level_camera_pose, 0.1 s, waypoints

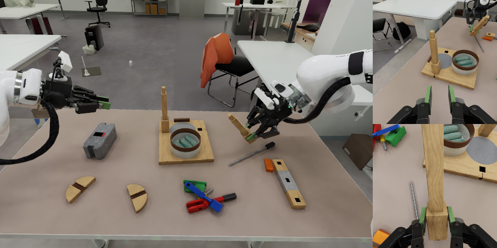R 239 479 575, -66 75 -9, -30 -15 94, 33. L -245 343 548, 79 43 43, 47 0 -88, 31. Camera 563, 2 61 79, 100 -3 0
R560620394434575491470485594033 L439586387579543543547500412031

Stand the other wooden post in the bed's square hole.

R553619398426566489474487596000 L439586387579544543548500412031
